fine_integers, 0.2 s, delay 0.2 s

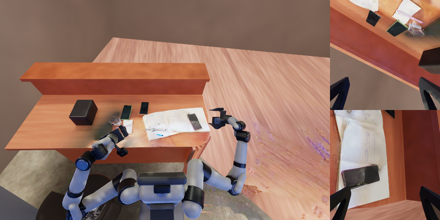R 431 -335 262, 55 63 -54, 70 0 71, 89. L 277 246 333, 78 -1 -63, -32 85 -41, 89. Camera -121 0 1042, 62 -2 -79, -2 -100 2
43131,-33453,26177,16103,21603,14609,8921,27742,24564,33288,-6129,21843,-3067,8912

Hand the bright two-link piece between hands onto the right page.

48572,-28396,20639,19376,22082,17122,8920,27742,24564,33288,-6129,21843,-3067,8887
